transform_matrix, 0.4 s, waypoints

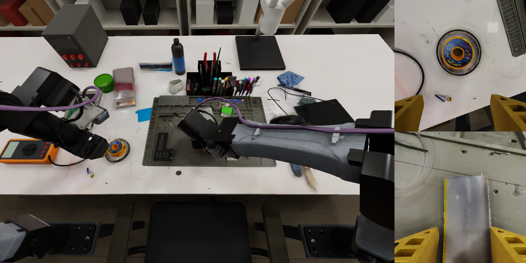R 321 -17 14, 54 11 -83, 21 -98 1, 47. L 239 303 117, 15 -6 -99, -42 -91 -1, 63. Camera 61 -3 542, 46 2 -89, 1 -100 -1
right matrix: 0.814 0.213 0.541 0.321 0.182 -0.977 0.111 -0.017 0.552 0.008 -0.834 0.014; gripper: 0.047
left matrix: 0.897 -0.416 0.148 0.239 -0.412 -0.909 -0.061 0.303 0.160 -0.006 -0.987 0.117; gripper: 0.063

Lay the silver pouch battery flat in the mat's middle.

right matrix: 0.822 0.233 0.519 0.315 0.205 -0.972 0.111 -0.017 0.531 0.016 -0.847 0.004; gripper: 0.062
left matrix: 0.897 -0.417 0.142 0.239 -0.414 -0.909 -0.055 0.304 0.152 -0.009 -0.988 0.117
